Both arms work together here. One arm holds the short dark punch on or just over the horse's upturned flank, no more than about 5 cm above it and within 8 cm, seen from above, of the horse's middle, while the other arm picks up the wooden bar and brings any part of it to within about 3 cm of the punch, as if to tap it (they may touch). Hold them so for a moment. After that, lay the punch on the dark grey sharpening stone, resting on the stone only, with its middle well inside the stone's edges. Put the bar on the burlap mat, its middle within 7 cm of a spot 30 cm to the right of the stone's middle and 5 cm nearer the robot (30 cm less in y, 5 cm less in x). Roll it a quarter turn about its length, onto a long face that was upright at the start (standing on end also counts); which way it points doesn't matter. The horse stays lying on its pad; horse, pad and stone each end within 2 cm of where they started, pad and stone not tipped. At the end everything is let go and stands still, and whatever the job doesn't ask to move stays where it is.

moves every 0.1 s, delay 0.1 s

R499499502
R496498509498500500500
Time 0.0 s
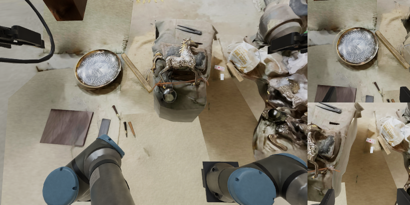C567 R590590330502589545600497501087 L410584329498587550600502502088

R491496520495501500500
R485495532492501501500
R481496543491502501500
R478500553489502501500
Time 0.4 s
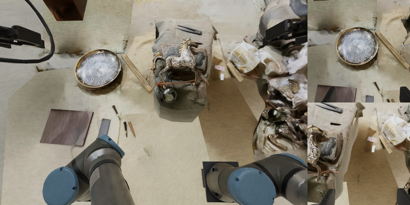C567 R586588340502592538600498500087 L410584329498587550600502502088

R475506561488503501500
R472513568486503501500
R471522573486503501500
R471532576485504501500
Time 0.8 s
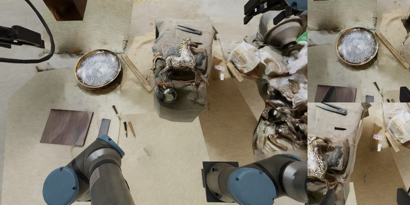C567 R577592364501597522600499497087 L410584329498587550600502502088

R472542576485504502500
R474550573485505501500
R476557568486504501500
R479561561486504501500
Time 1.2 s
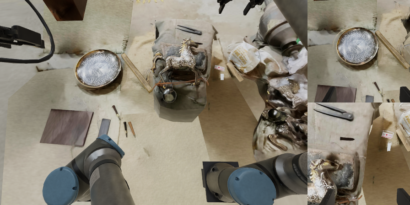C567 R568609391500600504600500491087 L410584329498587550600502502088

R482561554487504501500
R486557544489504501500
R489551534492503500500
R493540524494502500500
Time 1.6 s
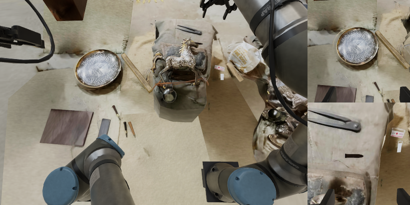C567 R562630408498599490599500487087 L410584329498587550600502502088

R495525515496501500500
R498511507
R500503502
R501501500
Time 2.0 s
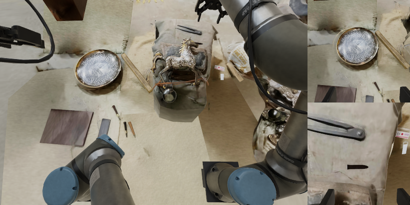C567 R561636412498599487599500486087 L410584329498587550600502502088

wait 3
R497516500
R491549498
R487578494
R488572491
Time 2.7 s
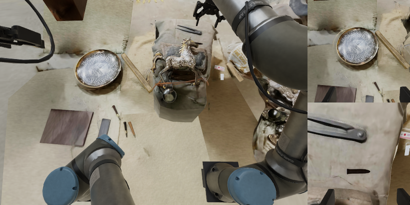C567 R559650412498599486599500486087 L410584329498587550600502502088

R494538494
R498510498
hold
hold
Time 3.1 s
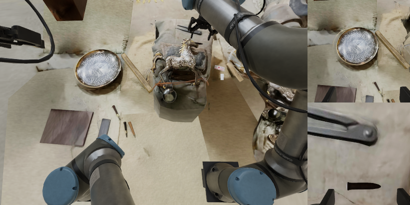C567 R558660410498599486599500486087 L410584329498587550600502502088

hold
R499504499500501500490
R499507499500501500490
R499510498500501500491
R499508499
R500508499
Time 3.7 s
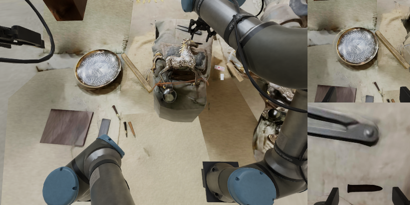C567 R558663410498599486599500485077 L410584329498587550600502502088

R500507499
R500507499
R500506499
R500504499
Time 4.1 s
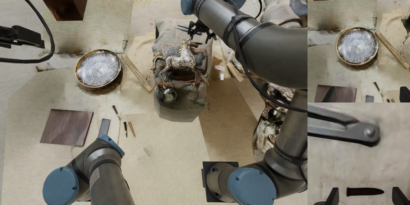C567 R558665409498599486599500485077 L410584329498587550600502502088

R500504499
R500504499
R499503500
R500503499
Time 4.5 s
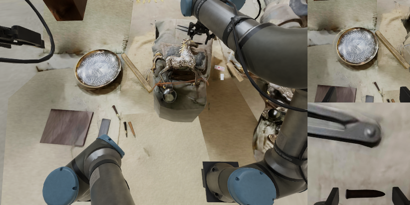C567 R558666409498599486599500485077 L410584329498587550600502502088

hold
R500501500500500500460
R500500500500500500460
R500500500500500500460
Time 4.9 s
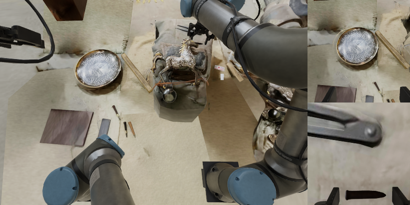C567 R557667409498599486599500485060 L410584329498587550600502502088

R500500500500500500460
R500500500500500500460
R500500500500500500460
hold
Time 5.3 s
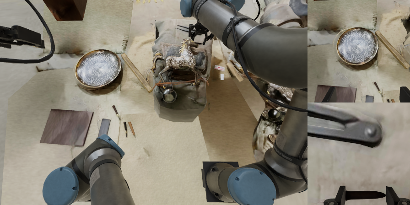C567 R557666409498599486599500485059 L410584329498587550600502502088

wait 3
R500494500
R500488500
R500488500
R500493501
R500498500
R500498500
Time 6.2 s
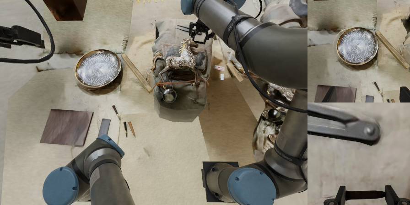C567 R557664409498599486599500485059 L410584329498587550600502502088

hold
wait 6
R499492500500502500490
R496473500500509500490
R493447498500518500490
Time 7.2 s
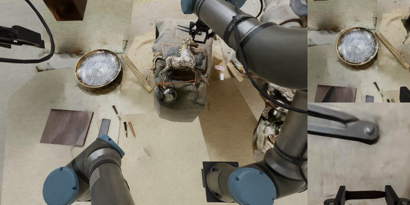C567 R557661409498599486598500481059 L410584329498587550600502502088

R490428495500525500490
R491423490500527500490
R492431489500524500490
R495452491500516500490
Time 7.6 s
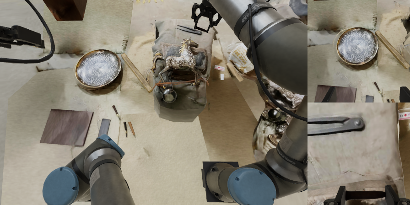C567 R554635406493599488587500451059 L410584329498587550600502502088

R497477496500507500490
R499494498
R500500500
hold
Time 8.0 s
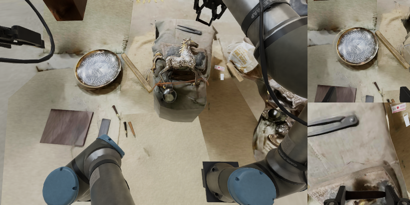C567 R553629405493599488584500446059 L410584329498587550600502502088

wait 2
R498501499500501500490
R493501494500504499490
R486501486500508499490
R480500479501512498490
R475501472502515498490
R471502466502518497490
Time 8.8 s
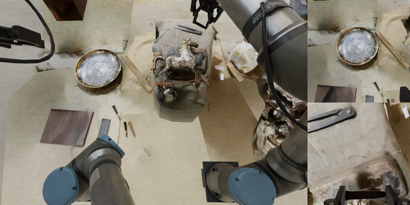C567 R547630399493599490576499435059 L410584329498587550600502502088

R471504461502520497490
R471505458501522498490
R473507455502522498490
R475509453502522499490
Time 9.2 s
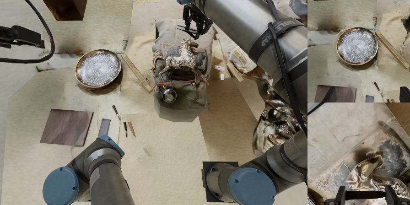C567 R536631384494600493556498417059 L410584329498587550600502502088

R479510454502521499490
R483510457501520500490
R487510461501518500490
R490510467501515500490
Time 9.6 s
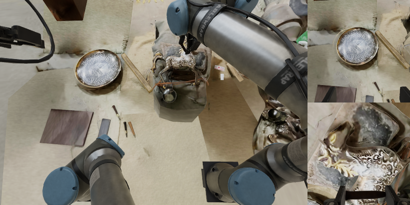C567 R528635368494600497533499406059 L410584329498587550600502502088

R493508475501512500490
R496504485500507500490
R499502493500503500490
R500500498
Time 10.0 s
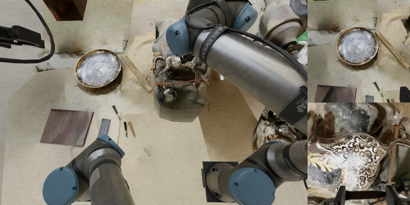C567 R526637361493600498523500403059 L410584329498587550600502502088

hold
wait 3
L500500501
L499501505499503500500
L498502510498507501500
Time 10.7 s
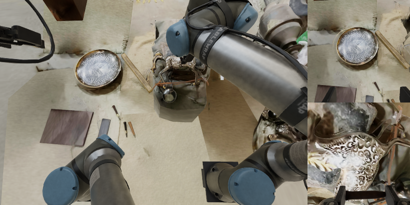C567 R526637361493600498523500403059 L410584330498587550600501501088

L496503517497512501500
L496504522496516502500
L496507528495520502500
L497510533494523502500
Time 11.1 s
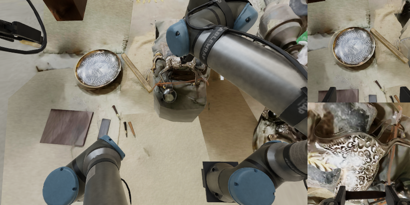C567 R526637361493600498523500403059 L408586337505589545598503482088

L497515539493525501500
L498519544494528501500
L500525549494531501500
L503531552494533501500
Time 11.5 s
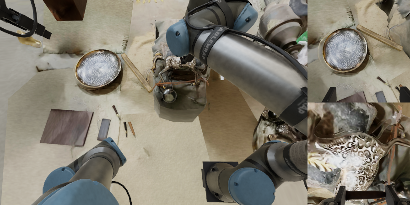C567 R526637361493600498523500403059 L408592352517592534586502450088

L506538556494535500500
L510546557495537500500
L515553559496538498500
L521560558496539498500
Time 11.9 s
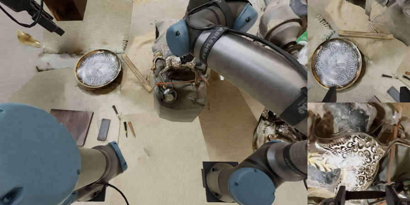C567 R527637361493600498523500403059 L412608373529594517555498416088

L525567556496539496500
L530574553496539496500
L535580549497538494500
L540584543497538493500
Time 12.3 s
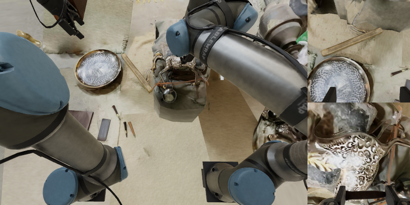C567 R527637361493600498523500403059 L422634393537593495508492401088

L543587536498537492500
L545588530498536492500
L546588523498534491500
L546587517498532491500
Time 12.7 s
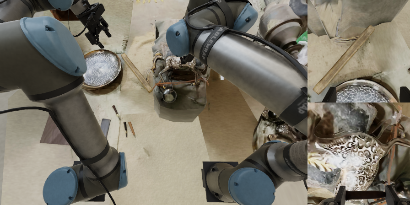C567 R527637361493600498523500403059 L439666404539588475462490408088

L545584510498529491500
L544579504498526491500
L540573499498523491500
L536565496498521491500
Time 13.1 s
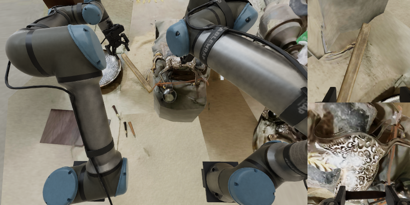C567 R527637361493600498523500403059 L455696406538583459433494426088

L530555494499517493500
L524544494499514494500
L518533494499510496500
L511520497499506497500
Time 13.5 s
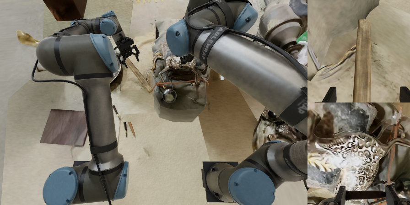C567 R527637361493600498523500403059 L464713403536579450420499441088

L505509498
L501503500
hold
hold
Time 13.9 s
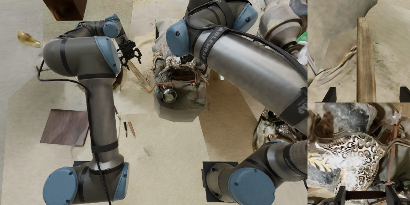C567 R527637361493600498523500403059 L465715403536579449418500442088

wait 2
L501506499500500500491
L501511499500500500491
L501511499500500500492
L501511498
L501510498
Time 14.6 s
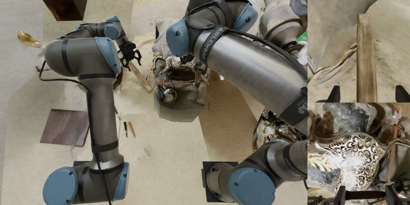C567 R527637361493600498523500403059 L465718403536579450418500442079

L501512497
L501510498500500500480
L501509498500500500480
L501508498500500500481
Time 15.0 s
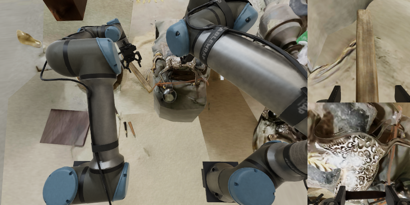C567 R527637361493600498523500403059 L465722403536579450418500442061

L501508498
L501508498
L501507498
L501506499
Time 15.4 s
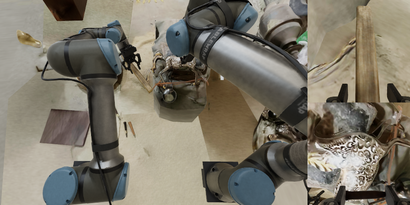C567 R527637361493600498523500403059 L466725402536579450418500442059

L501504499500500500492
L501503499500500500492
L500501500500500500460
L500500499500500500460
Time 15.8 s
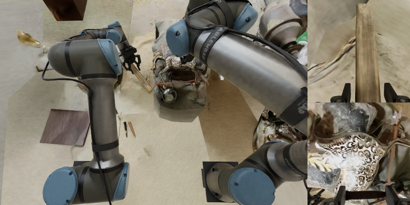C567 R527637361493600498523500403059 L466726402536579450418500442049

L500500499500500500460
L500500499500500500465
L500500499500500500465
L500500499500500500465
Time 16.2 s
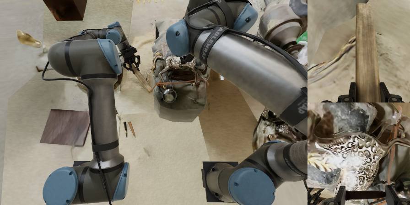C567 R527637361493600498523500403059 L466726402536579450418500442035

hold
hold
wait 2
L499494500499502500490
L497488500499504500490
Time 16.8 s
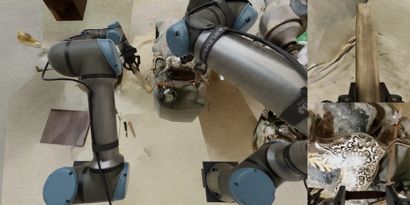C567 R527637361493600498523500403059 L466726402535579450418500442035

L497487500500504500490
L499493500
L500495501
L500497501
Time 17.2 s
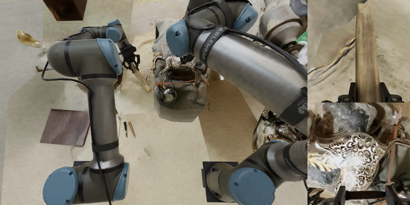C567 R527637361493600498523500403059 L465723402534579448416500445035

L500498501
L500498501
L500498501
L500498501
L500498501
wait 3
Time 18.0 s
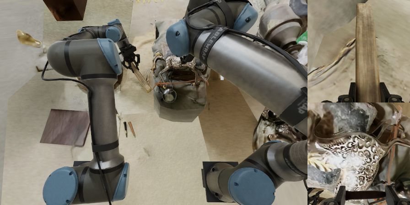C567 R527637361493600498523500403059 L465722402534579448416500445035

hold
L497486502500499500490
L489450506500496500490
L478401508501492501490
L469358504501488501490
L478399500501492501490
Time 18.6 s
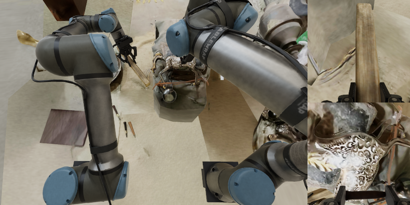C567 R527637361493600498523500403059 L459693404537579452421500439035

L478391491501491501490
L478379479501490501490
L481392481501491501490
L486407476501492500490
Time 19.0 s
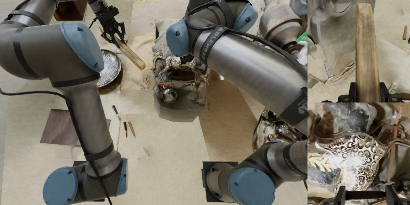C567 R527637361493600498523500403059 L451649399541581458429500430035

L489422473500492500490
L489419471501492500490
L495464486501496500490
L498493497
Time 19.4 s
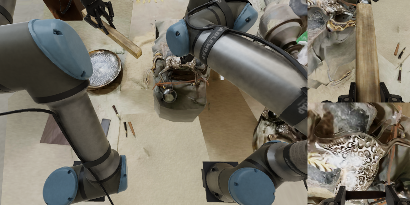C567 R527637361493600498523500403059 L448626391544581462434501425035

L499502500
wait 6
L502500499499499501490
L508499496500495502490
L516498491501490504490
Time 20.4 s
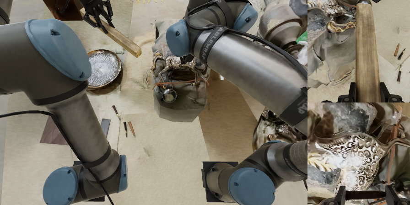C567 R527637361493600498523500403059 L448627390544581462436499423035

L524496485502484505490
L530494480502480505490
L535495474502477504490
L538497469502476503490
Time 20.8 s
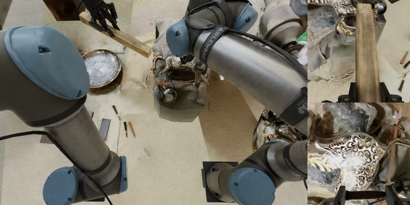C567 R527637361493600498523500403059 L458626384547585475456498410035

L538499465502476502490
L536501463501477501490
L533502463501478500490
L528503466501481499490
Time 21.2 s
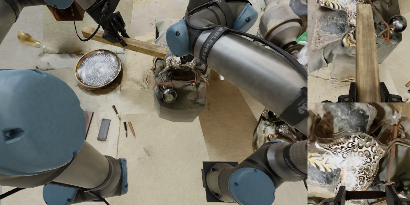C567 R527637361493600498523500403059 L470627370551586491484499401035

L522502473501486498490
L514501483501492498490
L507500492500497499490
L502499498
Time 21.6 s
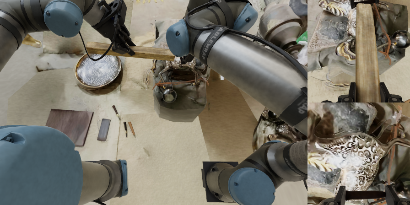C567 R527637361493600498523500403059 L476627363553585499498500400035

hold
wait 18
L500499495
L499494481502501500490
L497489461504503500490
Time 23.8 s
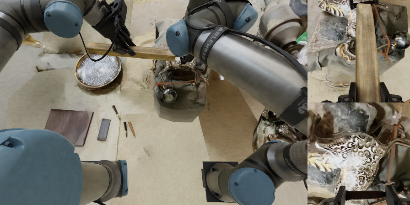C567 R527637361493600498523500403059 L476627361553585498497500400035

L496487443506505501490
L497489430507507501490
L499495422508508501490
L501502420509508501490
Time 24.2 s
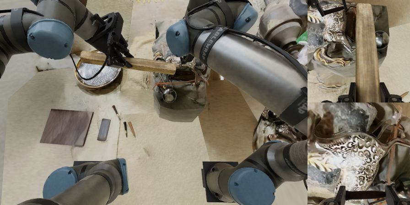C567 R527637361493600498523500403059 L475623337552585501489508401035

L504510423508508501490
L505516430508507501490
L505519441506506501490
L504519456505505501490
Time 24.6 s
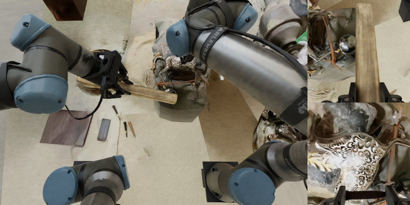C567 R527637361493600498523500403059 L476627311552585505479518404035

L503513473503503501490
L501507489
L500502497
hold
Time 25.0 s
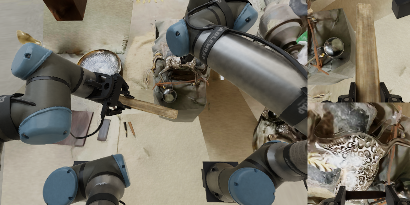C567 R527637361493600498523500403059 L476630304551586506476521405035

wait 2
L500506503500501499490
L499519510501504498490
L498539518502508496490
L498558522503512494490
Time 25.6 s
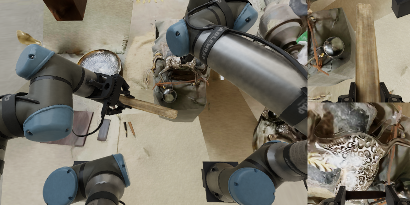C567 R527637361493600498523500403059 L476636307553585505473522406035

L500572519504515492490
L504580512505516491490
L507582501507516491490
L511577491507515490490
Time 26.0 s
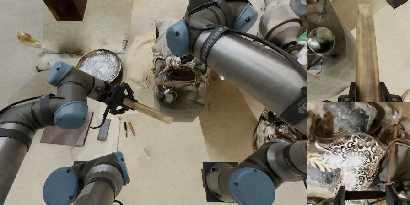C567 R527637361493600498523500403059 L477664312562578498458531415035

L513567482507513490490
L515553479506511491490
L513538480506508493490
L509522486504505496490
